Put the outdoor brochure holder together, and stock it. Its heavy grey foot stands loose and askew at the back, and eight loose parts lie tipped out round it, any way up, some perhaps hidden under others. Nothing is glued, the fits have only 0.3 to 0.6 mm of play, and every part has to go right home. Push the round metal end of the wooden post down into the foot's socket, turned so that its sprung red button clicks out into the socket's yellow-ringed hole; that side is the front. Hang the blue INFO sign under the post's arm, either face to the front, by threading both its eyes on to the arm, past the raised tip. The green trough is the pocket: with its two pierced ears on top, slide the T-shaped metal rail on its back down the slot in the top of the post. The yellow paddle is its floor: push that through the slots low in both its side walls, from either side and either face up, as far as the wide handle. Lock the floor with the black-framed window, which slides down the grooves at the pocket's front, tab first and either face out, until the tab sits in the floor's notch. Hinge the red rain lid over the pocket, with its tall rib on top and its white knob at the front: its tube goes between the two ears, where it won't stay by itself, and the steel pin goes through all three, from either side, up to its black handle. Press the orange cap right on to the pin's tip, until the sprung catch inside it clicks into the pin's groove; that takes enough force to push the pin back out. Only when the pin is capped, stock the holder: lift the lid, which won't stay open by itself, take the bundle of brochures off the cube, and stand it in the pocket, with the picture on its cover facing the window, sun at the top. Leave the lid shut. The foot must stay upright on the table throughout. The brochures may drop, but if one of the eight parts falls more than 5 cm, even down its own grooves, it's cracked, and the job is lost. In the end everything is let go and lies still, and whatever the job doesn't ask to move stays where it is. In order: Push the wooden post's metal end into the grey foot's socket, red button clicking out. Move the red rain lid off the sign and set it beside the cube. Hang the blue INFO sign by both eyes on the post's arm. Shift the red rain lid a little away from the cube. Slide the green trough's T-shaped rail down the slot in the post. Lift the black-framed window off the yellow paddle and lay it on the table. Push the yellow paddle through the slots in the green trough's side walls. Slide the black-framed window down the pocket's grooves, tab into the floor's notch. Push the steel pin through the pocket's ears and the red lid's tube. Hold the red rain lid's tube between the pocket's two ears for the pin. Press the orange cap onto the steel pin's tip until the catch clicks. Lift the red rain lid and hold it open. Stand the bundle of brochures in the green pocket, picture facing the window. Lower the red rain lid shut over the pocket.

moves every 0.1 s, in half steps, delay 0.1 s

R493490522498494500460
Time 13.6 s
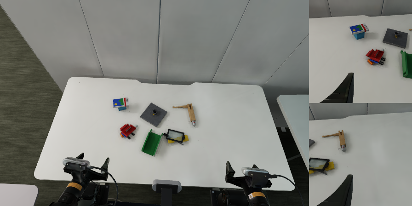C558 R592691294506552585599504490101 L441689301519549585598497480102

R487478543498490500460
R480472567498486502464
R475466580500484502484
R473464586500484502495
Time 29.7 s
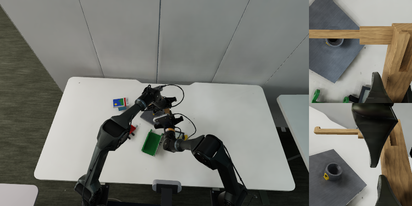C558 R524731377500533594591460514028 L519729381536591520591461514045

L510510507
L510512507
L511514509
L506508508
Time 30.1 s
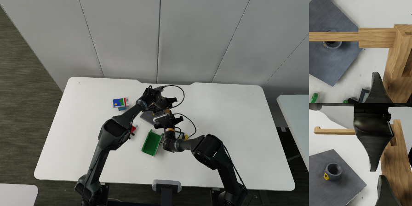C558 R524731377500533594591460514028 L520731382536591520591461514045

L504502506
L504498504
L504496504502502498460
L504496504502502498460
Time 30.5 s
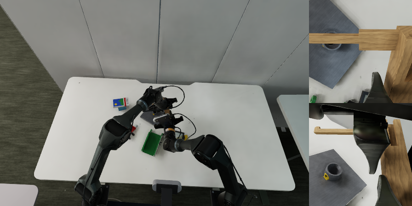C558 R524731377500533594591460514028 L520732382536591520591460514037

L502496504502502498471
L500498504502500500473
L500498504502500500473
L500498502502500500473
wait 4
R500500500500500500514
R500500500500500500512
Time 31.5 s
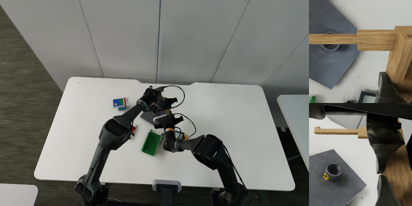C558 R524731377500533594590460514028 L520732382537591521591460513028

R500500500500500500509
hold
L498502494
L498502496
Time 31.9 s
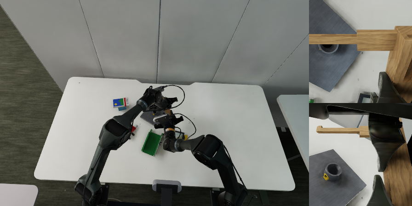C558 R524731377500533594590460514039 L521732383538590522590459513028

R499496480 L498500496
R500492466 L498500496
R502492466
R508492467
R508492469
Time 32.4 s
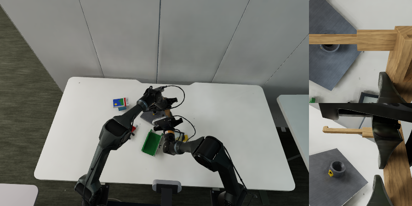C558 R523730373499532595590459515039 L520732382537590521591460513028

R510492469
R510492473
R511494477
R511496479
